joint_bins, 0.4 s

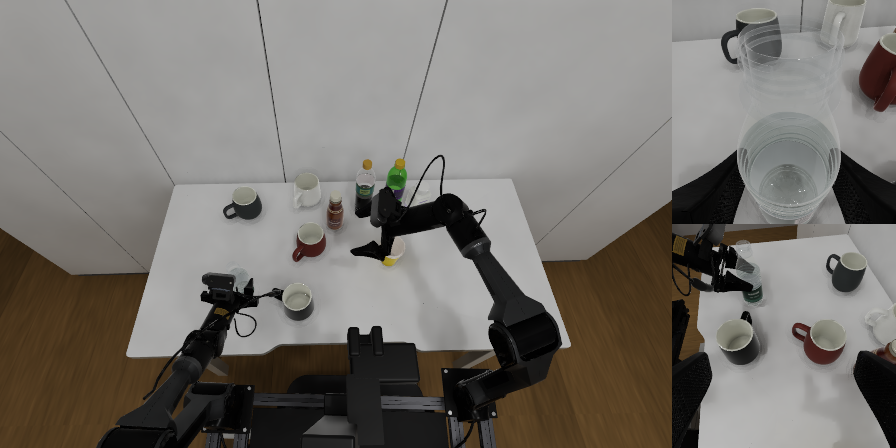R joints 19 93 -89 50 67 -73, 323 -32 293, 12 80 -59, 99 -15 -1, 99. L joints -4 58 -12 3 -15 1, 283 284 96, 85 -10 -52, -12 -99 0, 60. Camera -92 48 991, 53 -3 -85, -2 -100 2

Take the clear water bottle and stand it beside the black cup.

128 128 128 128 128 128 254 129 133 131 131 120 126 137
